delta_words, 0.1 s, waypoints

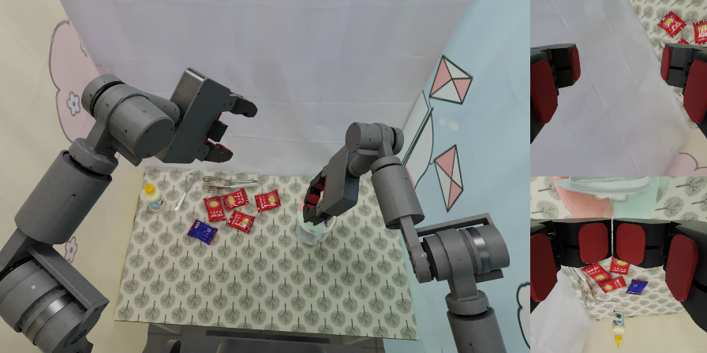R 145 1057 477, -30 95 7, -21 0 -98, 2. L -70 726 542, 32 82 48, -54 57 -62, 106. Camera 1261, 0 87 49, 100 0 0

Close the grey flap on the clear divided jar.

R left 1 down 10 tipright 1 close 2 L right 4 up 1 near 2 tipaway 0
